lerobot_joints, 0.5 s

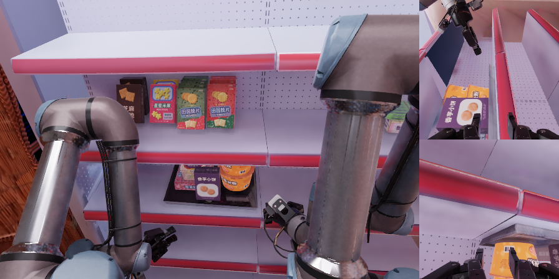R joints 77 -64 147 -54 61 -197, 441 -109 69, 86 31 -41, -36 93 -4, 36. L joints 98 -24 145 -122 147 -269, 341 235 13, 66 -75 1, 1 0 -100, 37. Camera -246 13 790, 83 11 -55, 10 -99 -5
{"right_j1.pos": 77.3, "right_j2.pos": -64.1, "right_j3.pos": 146.8, "right_j4.pos": -54.4, "right_j5.pos": 60.5, "right_j6.pos": -196.5, "right_grip.pos": 41, "left_j1.pos": 97.8, "left_j2.pos": -24.1, "left_j3.pos": 145.2, "left_j4.pos": -121.7, "left_j5.pos": 146.8, "left_j6.pos": -269.4, "left_grip.pos": 42}

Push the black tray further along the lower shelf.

{"right_j1.pos": 76.2, "right_j2.pos": -65.0, "right_j3.pos": 148.1, "right_j4.pos": -54.6, "right_j5.pos": 59.6, "right_j6.pos": -197.1, "right_grip.pos": 42, "left_j1.pos": 97.8, "left_j2.pos": -24.1, "left_j3.pos": 145.2, "left_j4.pos": -121.7, "left_j5.pos": 146.8, "left_j6.pos": -269.4, "left_grip.pos": 42}
